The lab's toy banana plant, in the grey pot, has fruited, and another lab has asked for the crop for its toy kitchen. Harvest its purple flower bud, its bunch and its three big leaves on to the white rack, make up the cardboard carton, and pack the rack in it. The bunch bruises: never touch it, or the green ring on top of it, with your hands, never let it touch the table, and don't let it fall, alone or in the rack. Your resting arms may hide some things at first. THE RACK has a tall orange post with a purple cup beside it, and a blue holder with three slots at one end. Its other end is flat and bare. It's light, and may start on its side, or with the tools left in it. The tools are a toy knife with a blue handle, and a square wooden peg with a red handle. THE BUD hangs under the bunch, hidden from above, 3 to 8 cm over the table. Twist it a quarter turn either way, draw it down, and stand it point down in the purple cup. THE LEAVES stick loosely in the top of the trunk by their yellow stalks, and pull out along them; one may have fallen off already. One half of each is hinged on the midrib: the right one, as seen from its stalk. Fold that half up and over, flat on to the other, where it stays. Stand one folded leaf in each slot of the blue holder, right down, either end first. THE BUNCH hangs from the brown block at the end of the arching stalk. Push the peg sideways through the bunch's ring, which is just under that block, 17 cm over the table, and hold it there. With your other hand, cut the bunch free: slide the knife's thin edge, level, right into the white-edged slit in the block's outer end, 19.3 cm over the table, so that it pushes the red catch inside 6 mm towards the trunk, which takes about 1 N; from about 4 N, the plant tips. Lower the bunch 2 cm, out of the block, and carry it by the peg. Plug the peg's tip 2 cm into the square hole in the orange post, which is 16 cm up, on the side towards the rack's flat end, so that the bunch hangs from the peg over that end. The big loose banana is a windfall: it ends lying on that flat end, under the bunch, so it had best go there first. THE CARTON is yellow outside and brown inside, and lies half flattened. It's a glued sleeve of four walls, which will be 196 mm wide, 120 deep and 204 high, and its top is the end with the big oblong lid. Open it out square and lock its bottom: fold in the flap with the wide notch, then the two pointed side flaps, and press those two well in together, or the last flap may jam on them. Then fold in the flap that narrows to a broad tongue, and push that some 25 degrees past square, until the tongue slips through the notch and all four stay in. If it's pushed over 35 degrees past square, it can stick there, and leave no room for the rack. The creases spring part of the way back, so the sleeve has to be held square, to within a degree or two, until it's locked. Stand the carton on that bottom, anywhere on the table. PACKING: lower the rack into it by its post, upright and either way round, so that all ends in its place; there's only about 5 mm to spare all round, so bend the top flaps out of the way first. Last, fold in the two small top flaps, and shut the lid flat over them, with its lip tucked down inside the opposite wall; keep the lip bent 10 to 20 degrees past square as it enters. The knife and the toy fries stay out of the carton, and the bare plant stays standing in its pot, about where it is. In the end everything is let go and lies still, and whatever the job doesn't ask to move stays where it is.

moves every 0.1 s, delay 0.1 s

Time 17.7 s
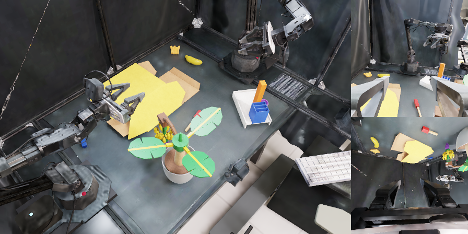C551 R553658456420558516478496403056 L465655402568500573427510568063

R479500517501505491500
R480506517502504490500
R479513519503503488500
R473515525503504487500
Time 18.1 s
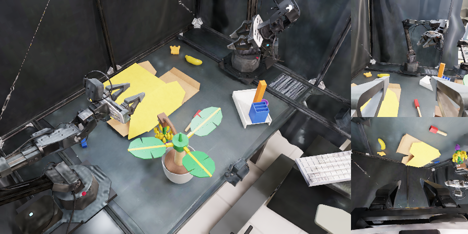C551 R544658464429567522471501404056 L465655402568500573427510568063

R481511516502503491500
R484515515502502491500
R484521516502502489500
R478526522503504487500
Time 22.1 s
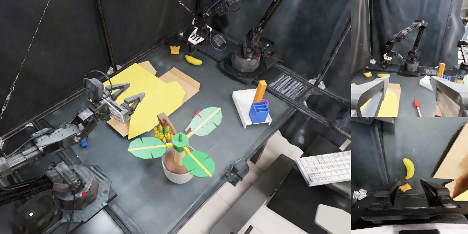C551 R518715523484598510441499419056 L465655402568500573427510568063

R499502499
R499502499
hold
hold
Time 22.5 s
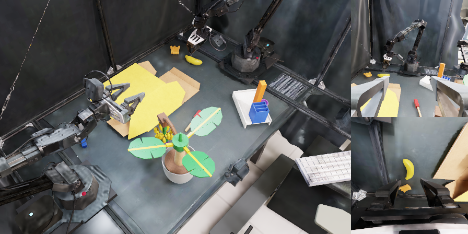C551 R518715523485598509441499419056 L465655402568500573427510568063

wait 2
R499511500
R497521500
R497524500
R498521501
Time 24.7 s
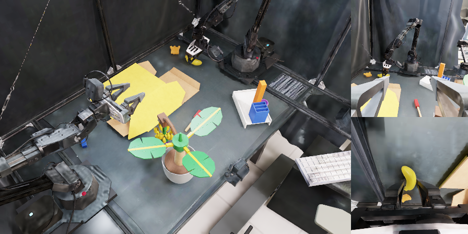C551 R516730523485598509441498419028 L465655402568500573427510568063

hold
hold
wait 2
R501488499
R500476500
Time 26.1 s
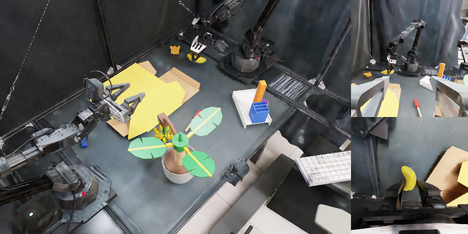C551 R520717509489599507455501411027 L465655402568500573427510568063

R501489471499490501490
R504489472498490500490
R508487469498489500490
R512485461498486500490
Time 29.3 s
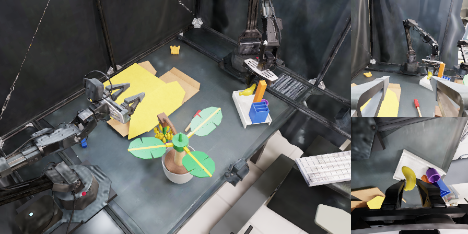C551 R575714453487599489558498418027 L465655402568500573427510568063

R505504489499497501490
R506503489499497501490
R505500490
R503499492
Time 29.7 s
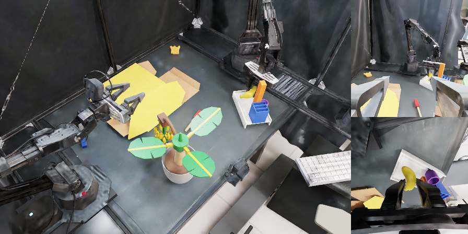C551 R576717451486598489560500420027 L465655402568500573427510568063

R503497493
R503497493
R503497493
R503497493
R502498495
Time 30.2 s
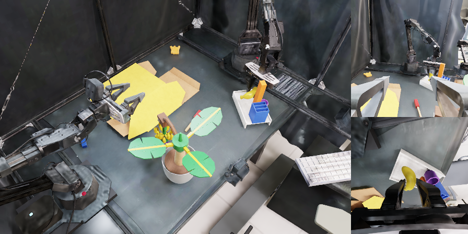C551 R577716450486598489560499420027 L465655402568500573427510568063

R501498496
R501499498
hold
hold
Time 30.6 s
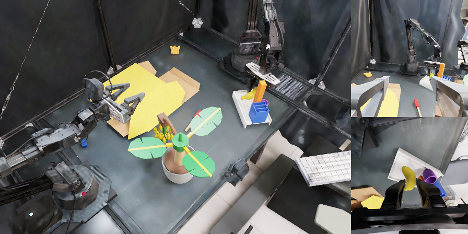C551 R577716449486598488561499420027 L465655402568500573427510568063

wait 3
R500505500
R500510500500499501490
R500511500
R500509503
R499509504500500502490
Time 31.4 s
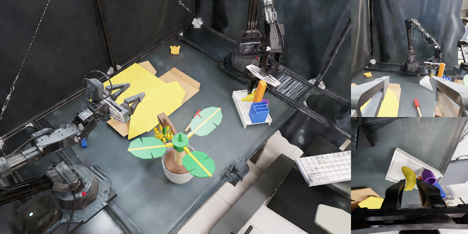C551 R577718448486598486561498421027 L465655402568500573427510568063

R499510504
R499512505
R499512504501499502490
R500510505
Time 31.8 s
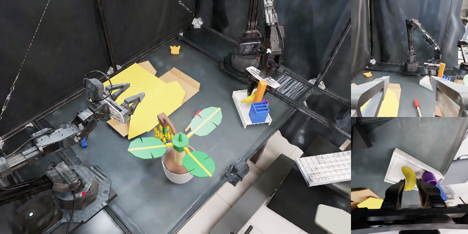C551 R577721448485598486561498421027 L465655402568500573427510568063

R500507505
R499504505
R498504505
R499503505
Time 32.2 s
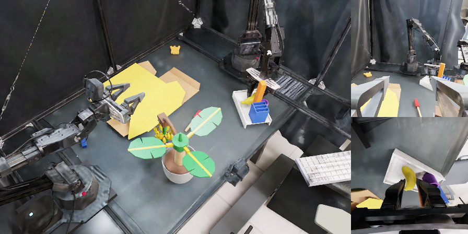C551 R578722448484598485562498421027 L465655402568500573427510568063

R499503505501500500514
R499502503501500500514
R499501502500500500512
hold
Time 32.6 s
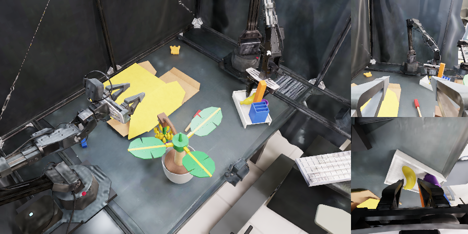C551 R577723449484598486562499421039 L465655402568500573427510568063

hold
hold
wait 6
R501487501
R502474502
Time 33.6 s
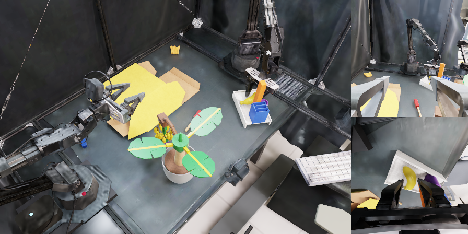C551 R577722449484598486562499421040 L465655402568500573427510568063

R505464500498500499500
R508461497495500499500
R516458493488501497510
R522456489482502495510
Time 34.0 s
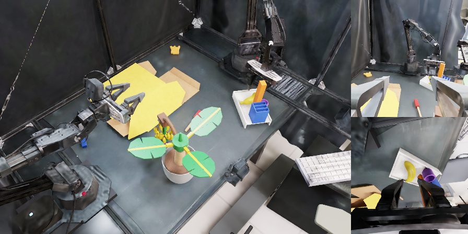C551 R578712450484597483560496420042 L465655402568500573427510568063

R523456487479504493506
R521456487478505492500
R516459488479507491500
R514459487479507490500
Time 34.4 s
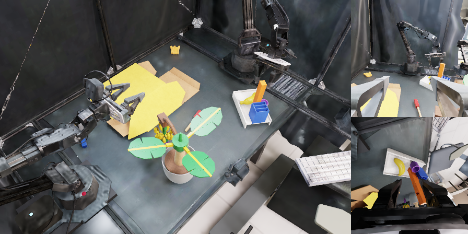C551 R584698447489592462554473420049 L465655402568500573427510568063

R510462487480508490500
R508463486480509489500
R504465486481510489500
R501466485482511488500
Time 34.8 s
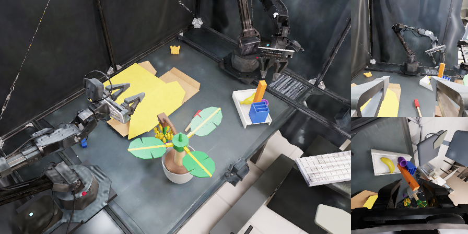C551 R586686444494582442540449424049 L465655402568500573427510568063

R498468485483511488500
R495469484483512488500
R490470482483514488500
R487471481483514488500
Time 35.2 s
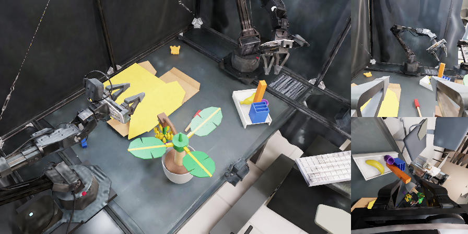C551 R585677440495569428521430432049 L465655402568500573427510568063

R484471479484514488500
R482472479484514488500
R479472478484515488500
R478471477483515488500
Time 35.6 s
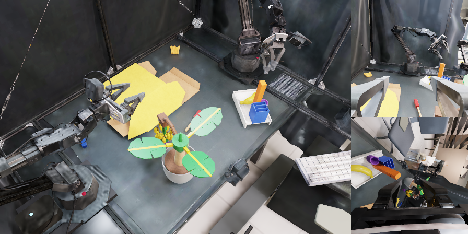C551 R579669434490556418499417444049 L465655402568500573427510568063

R474473475484514489500
R471474473484514489500
R479481480489509492500
R479482481489508493500
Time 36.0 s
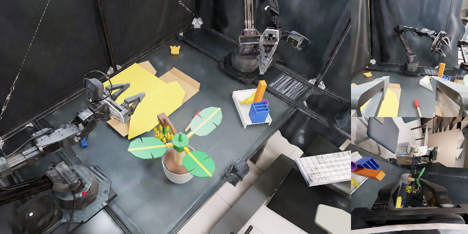C551 R570662428481543412480410461049 L465655402568500573427510568063

R475481479488509492500
R474483480489509492500
R471485479489508492500
R468485478489508491500
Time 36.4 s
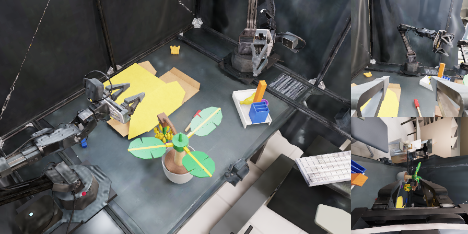C551 R562659422475534410469409474049 L465655402568500573427510568063

R466485477489508491500
R464487478489507491500
R464490478489505491500
R461492478489505490500
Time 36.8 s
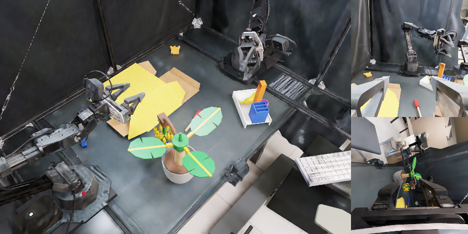C551 R550657416470528409458410487049 L465655402568500573427510568063

R471492483492504492500
R471494485492504492500
R469496484492503490500
R460498484491503489500
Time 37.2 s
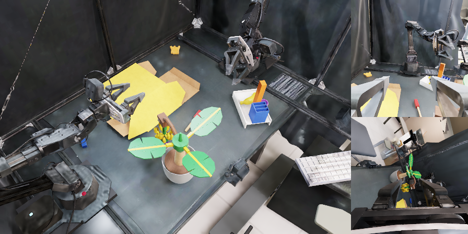C551 R539657411467524408449414496049 L465655402568500573427510568063

R468496488493502493500
R469499489494501493500
R468502488494500490500
R461504488494500489500
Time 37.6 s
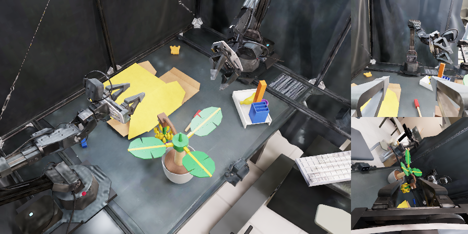C551 R528660407467522408440420502049 L465655402568500573427510568063

R468502492495500492500
R470503493495499492500
R467505492494499491500
R461508493494499489500
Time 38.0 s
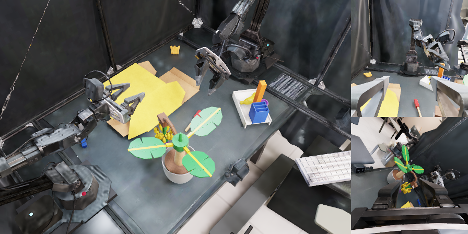C551 R517664405470522407432427505049 L465655402568500573427510568063

R469504495495499491500
R471506497495498491500
R469508497495497490500
R464513498495497488500
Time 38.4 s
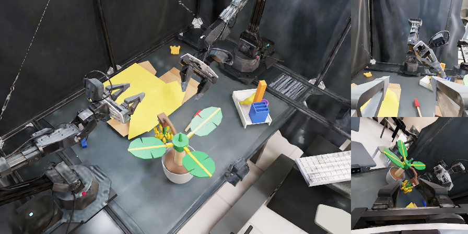C551 R506669404474522406423436506049 L465655402568500573427510568063

R470507499495498491500
R473509500496496490500
R472512500496495488500
R467516502496494487500
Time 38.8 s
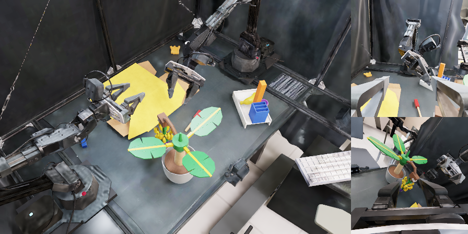C551 R496676404481522404415448505049 L465655402568500573427510568063

R476507502496497492500
R478509502497495491500
R478514501497493489500
R476516502497492488500
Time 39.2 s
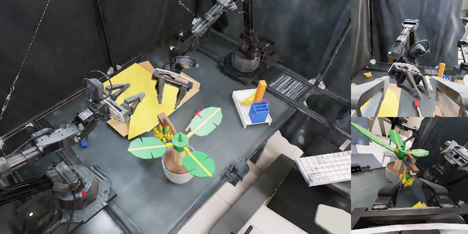C551 R488684405490523403408460500049 L465655402568500573427510568063

R474519505498492488500
R477523503499490487500
R483517502499491490500
R487519499500489490500
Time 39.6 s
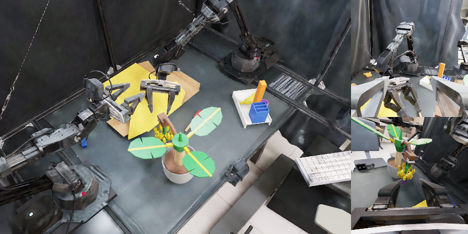C551 R481695407504523403403477491049 L465655402568500573427510568063

R488523497502486489500
R492515497501489492500
R496514495502488495500
R499512491503488496500
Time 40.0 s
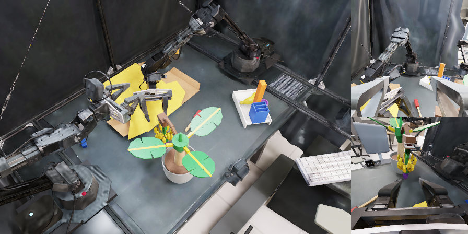C551 R478706406522525406404491475049 L465655402568500573427510568063

R501513490503488496500
R502507489503489498500
R505503486502490500500
R506498486501492501500
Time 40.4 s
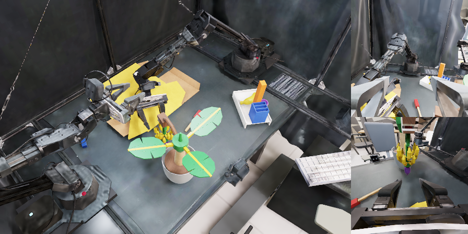C551 R478713405534528410407498464049 L465655402568500573427510568063

R507496487500493501500
R506493488500494501500
R504493490500495501500
R503493490500496501500
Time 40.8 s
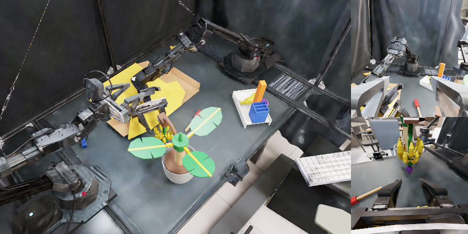C551 R480716402541530414409500457049 L465655402568500573427510568063

R504493489500495501500
R503491490500496501500
R503488491499497502500
R501487493
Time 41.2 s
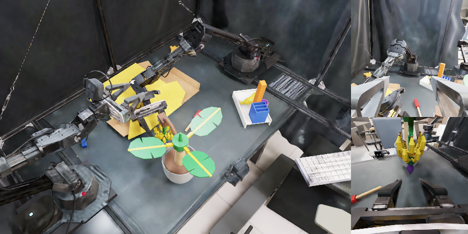C551 R480719401544532416411502454049 L465655402568500573427510568063

R501486494
R501486494
R500486495
R500487495
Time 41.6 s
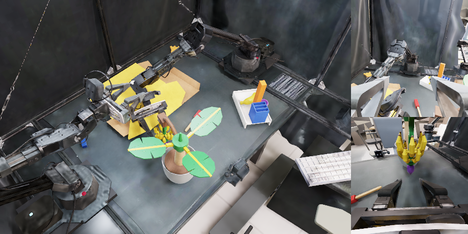C551 R481718400545532417412501453049 L465655402568500573427510568063

R500489497
R500491498
R499492499
R499493500
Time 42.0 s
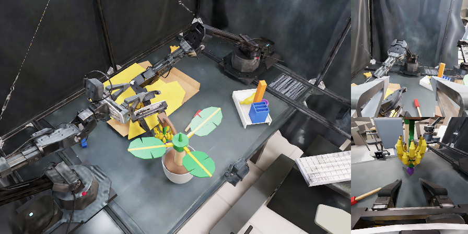C551 R481717399545532417412501453049 L465655402568500573427510568063

R499495500
R499497500
hold
hold
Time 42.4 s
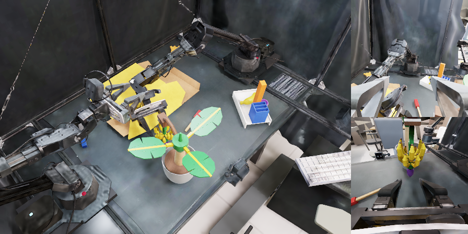C551 R481716399545531416412500453049 L465655402568500573427510568063

hold
R504501491500501499500
R509503484
R509504484
R511506484500501499500
R509507488
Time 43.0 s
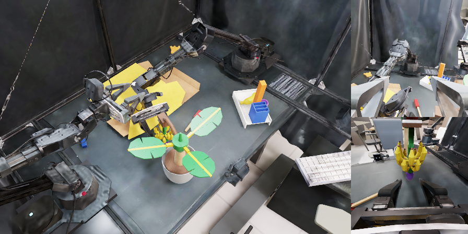C551 R483716395544531416412500453049 L465655402568500573427510568063

R507507490
R506506493
R505506494
R505507494
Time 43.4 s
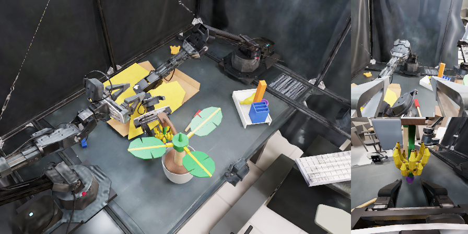C551 R485716391543531415411500454049 L465655402568500573427510568063

R506509493
R507509493
R506509494
R504509496501500498494
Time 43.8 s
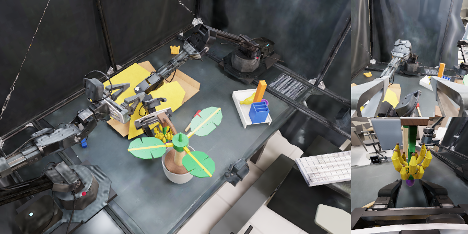C551 R486716389543531415411500454049 L465655402568500573427510568063

R502509499501500499494
R501509500501500499488
R501509500501500499488
R502510500501500498488
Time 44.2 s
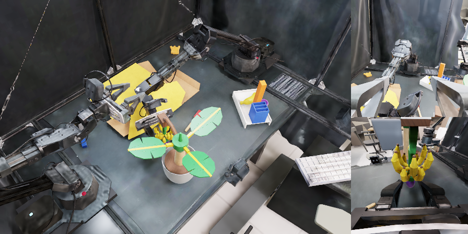C551 R486716388543531415411500454038 L465655402568500573427510568063

R501510500501500499488
R502510500501500499488
R501507500501500499488
R501507501501500499488
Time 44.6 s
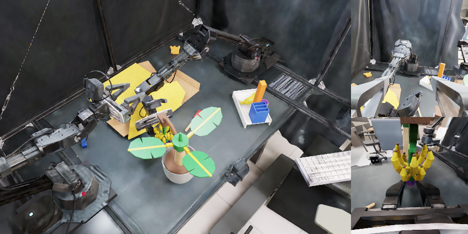C551 R486717388543531415411500454026 L465655402568500573427510568063

R501507501501500499494
R502506501501500499494
R502506501501500500494
R501506501501500500504
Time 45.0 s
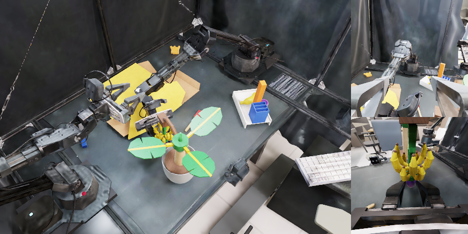C551 R486717388543530415411500455026 L465655402568500573427510568063

R502505501
R501505501
R502504501
R501504500
R500503501
R502505501
R502505501
R501504501
R500504501
R500504501
R501504501
R501504501
R501505500501508500500
R500505500501515500500
R499503500501521500500
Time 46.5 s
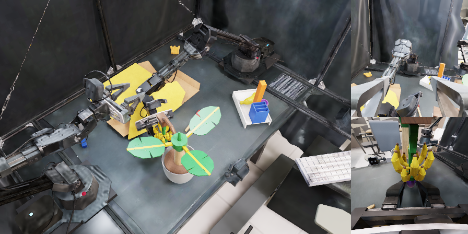C551 R486717388538529412408500460026 L465655402568500573427510568063

R501503499501522500500
R501502499501522500500
R501502500501522499500
R500501500501523499500
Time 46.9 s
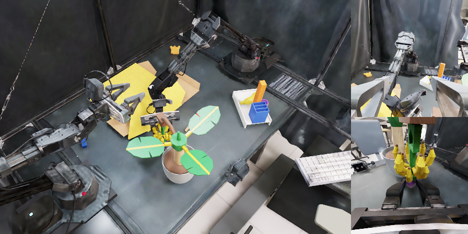C551 R485717388514529405401500485026 L465655402568500573427510568063

R500503500501523499500
R500502500501523499500
R500502501501523498500
R500503501501524498500
